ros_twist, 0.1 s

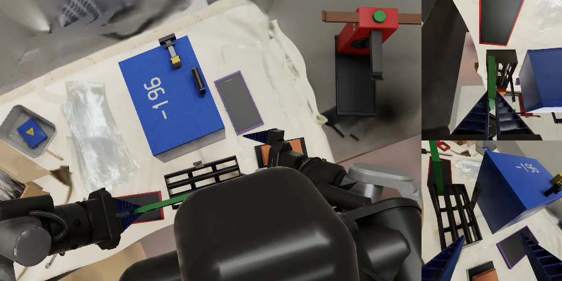R 225 -103 127, 53 64 -55, 85 -34 41, 90. L 179 163 131, -2 -61 -79, 100 -3 0, 11. Camera 125 9 1110, 16 -5 -99, -30 -95 0

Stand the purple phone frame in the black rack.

right_twist: {linear: {x: 0.029, y: -0.044, z: -0.049}, angular: {x: 0.07, y: 0.39, z: -0.55}}
right_gripper: {position: 0.091}
left_twist: {linear: {x: 0.000, y: 0.000, z: 0.000}, angular: {x: 0.00, y: 0.00, z: 0.00}}
left_gripper: {position: 0.000}
